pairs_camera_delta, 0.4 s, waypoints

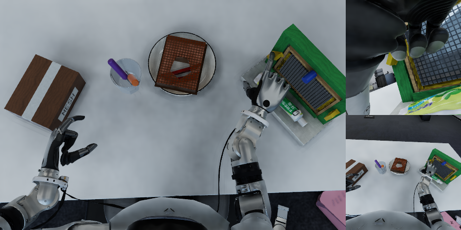R 219 -106 924, -10 -61 78, -56 68 46, 81, tips -5 -44 140, -6 -146 132, 13 -74 87, 27 -78 83, 40 -81 75. L -195 43 839, 87 -34 36, -41 -91 12, 58, tips -9 60 137, -10 133 133, 5 79 82, 19 82 79, 34 82 75. Camera 947, 0 -25 -97

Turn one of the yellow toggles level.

R: position x=+10 y=+11 z=+3 rotation rx=-0.4 ry=+0.5 rz=+0.6 grip=+3 thumb thumb_x=+0 thumb_y=+0 thumb_z=+0 index index_x=+0 index_y=+0 index_z=+0 | L: position x=+0 y=+0 z=+0 grip=+2 thumb thumb_x=+0 thumb_y=+1 thumb_z=+0 index index_x=+0 index_y=-1 index_z=+0
